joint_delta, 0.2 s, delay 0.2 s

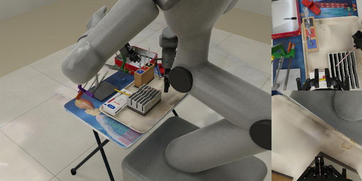R joints 20 31 -83 -101 -84 -49 65, 154 -70 65, 0 0 -100, -63 78 0, 1. L joints -34 37 68 -106 -7 45 -45, 298 1 210, 1 -51 -86, -100 -1 0, 13. Camera -432 811 860, 53 -60 -61, -75 -66 0

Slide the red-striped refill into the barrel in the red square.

R498517515457538498542499 L500500500500500500500501
